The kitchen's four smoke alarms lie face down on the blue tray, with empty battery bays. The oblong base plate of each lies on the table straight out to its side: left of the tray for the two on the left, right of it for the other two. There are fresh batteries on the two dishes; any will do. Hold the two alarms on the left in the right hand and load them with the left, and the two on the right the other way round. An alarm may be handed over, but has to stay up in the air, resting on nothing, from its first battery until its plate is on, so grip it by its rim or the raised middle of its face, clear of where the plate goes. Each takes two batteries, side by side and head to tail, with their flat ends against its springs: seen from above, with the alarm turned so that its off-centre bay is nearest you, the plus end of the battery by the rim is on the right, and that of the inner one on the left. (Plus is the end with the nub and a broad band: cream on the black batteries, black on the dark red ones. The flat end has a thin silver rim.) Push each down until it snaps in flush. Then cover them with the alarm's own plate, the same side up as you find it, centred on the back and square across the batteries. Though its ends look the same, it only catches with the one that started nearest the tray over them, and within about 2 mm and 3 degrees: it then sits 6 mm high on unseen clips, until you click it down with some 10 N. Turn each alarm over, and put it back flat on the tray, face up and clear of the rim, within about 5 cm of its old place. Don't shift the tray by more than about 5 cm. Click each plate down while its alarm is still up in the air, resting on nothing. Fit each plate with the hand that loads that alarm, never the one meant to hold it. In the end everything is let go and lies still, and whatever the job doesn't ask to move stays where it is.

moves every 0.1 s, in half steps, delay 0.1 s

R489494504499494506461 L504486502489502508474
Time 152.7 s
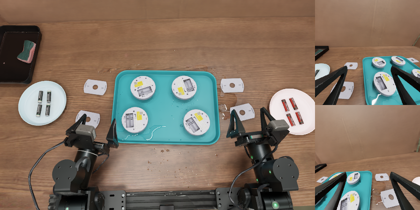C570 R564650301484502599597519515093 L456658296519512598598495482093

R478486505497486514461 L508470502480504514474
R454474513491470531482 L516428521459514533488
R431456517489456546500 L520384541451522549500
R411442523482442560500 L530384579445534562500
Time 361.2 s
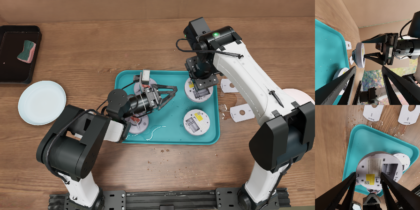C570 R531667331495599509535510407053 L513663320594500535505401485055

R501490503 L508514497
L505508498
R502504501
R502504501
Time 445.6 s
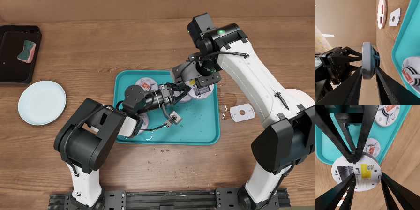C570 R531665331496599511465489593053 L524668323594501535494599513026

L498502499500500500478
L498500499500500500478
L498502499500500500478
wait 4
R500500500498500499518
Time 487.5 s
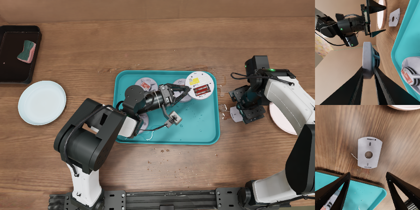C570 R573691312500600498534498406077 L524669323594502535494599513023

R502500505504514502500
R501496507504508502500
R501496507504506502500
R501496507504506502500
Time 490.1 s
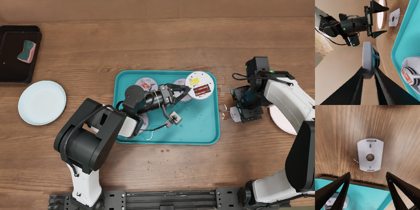C570 R574693314499600502525502403077 L524669323594502535494599513023

R504544482491498500500
R503544475488498501500
R501544471487498500500
R498546472487498500500
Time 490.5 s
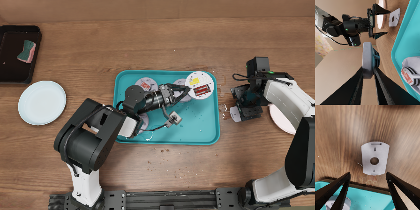C570 R575695317499600505525505403077 L524669323594502535494599513023

R498542472487496500500
R499540470487496500500
R499538470487496500500
R497536470487498500500
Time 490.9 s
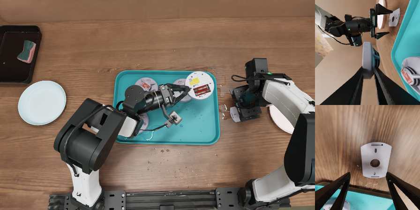C570 R575697317499600505525505403077 L524669323594502535494599513023

R497532470487498500500
R499530470488498501500
R498528472488498501500
R499528470488498501500
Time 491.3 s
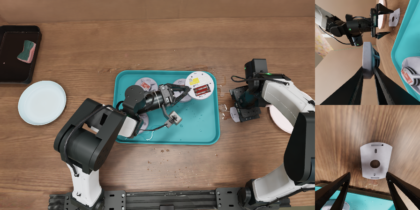C570 R575698317499600504525504403077 L524669323594502535494599513023

R498528472488498501500
R498522477491498500460
R499512488494498499460
R498504495498498499460
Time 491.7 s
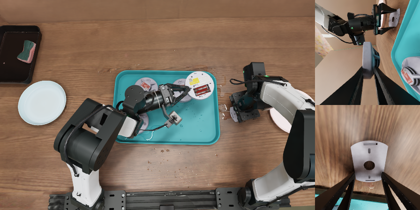C570 R575701314499600501525501403048 L524669323594502535494599513023

R499506493497498501461
R500506491496498500473
R501506489
R501506489
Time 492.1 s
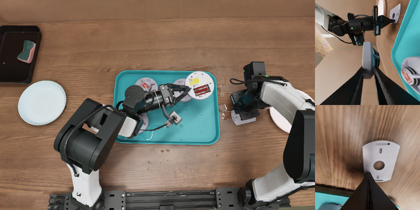C570 R575701315498600502526503403000 L524669323594502535494599513023

R502506492
R502506492
R501506494
R501504494
R501504494
R501506494
R501506494
R501504494
R501504494
R501506494
R501504494498502499540
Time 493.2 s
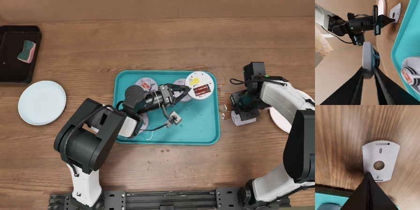C570 R575701315498600501526502404000 L524669323594502535494599513023

R501506494496502498540
R501506498500500500540
R499506506503500499539
R499506506503500499530
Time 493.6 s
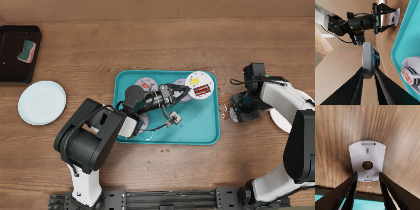C570 R575701312499600498526499403047 L524669323594502535494599513023

R500506504503502499511
R500506504
R500506504
R500506504
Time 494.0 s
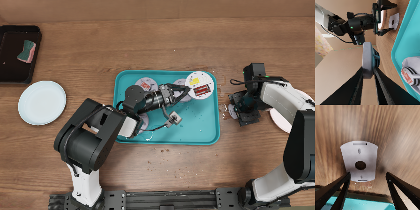C570 R575701313499600499526499403077 L524669323594502535494599513023

R500486504
R499466506501500498500
R500450509
R500434518508502497500
R502438537517502497500
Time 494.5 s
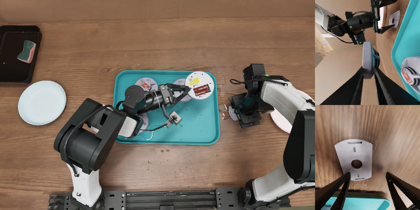C570 R575700309499600491526492404077 L524669323594502535494599513023

R503446544521502497500
R502456541521502497500
R503462535519502498500
R503462535519502498500
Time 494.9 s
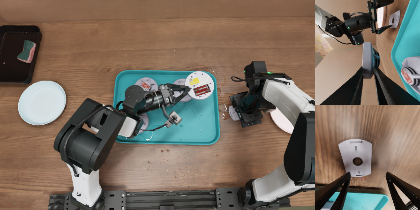C570 R575697309499600492526493404077 L524669323594502535494599513023

R503466530515502496500
R502480519510502498500
R503494508
hold
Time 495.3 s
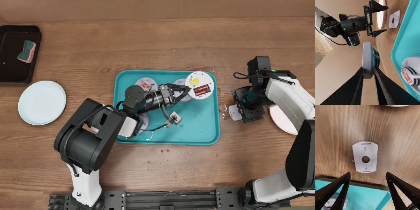C570 R575692313499600499526500403077 L524669323594502535494599513023

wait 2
R499508502
R496518504
R493528505498498499500
R491538500
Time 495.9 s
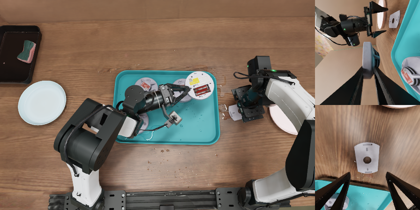C570 R575692315500600502525502403077 L524669323594502535494599513023

R490546493492496498500
R491548487489498499500
R495546479488498501500
R496548476487498500500
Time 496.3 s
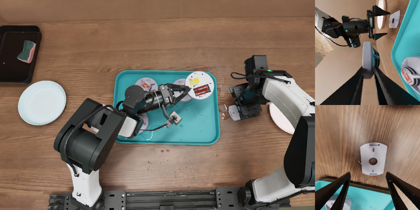C570 R574694318500600505526504403077 L524669323594502535494599513023

R496548476487498500500
R495546473487498500500
R495542473488498501500
R495540473488498501500
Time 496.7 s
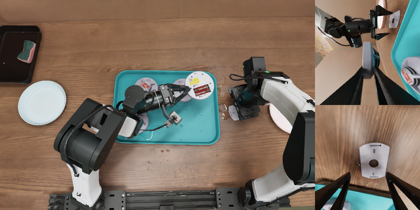C570 R574697318500600504526504403077 L524669323594502535494599513023

R496536476488498501500
R497534474487498500500
R496532476487498500500
R496532476488498501500
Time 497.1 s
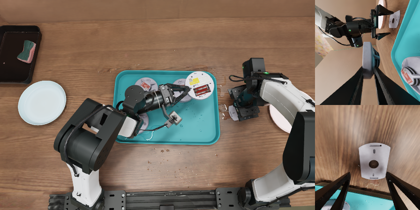C570 R574698318500600505526504403077 L524669323594502535494599513023

R496530476488498501500
R496524480491498500500
R496514489494500499460
R498506495497500501460
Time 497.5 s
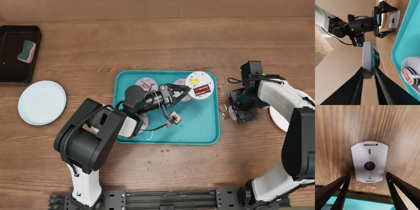C570 R574701315500600500526500403068 L524669323594502535494599513023

R499502497500500500460
R499502497499500502460
R499502497499500502460
hold
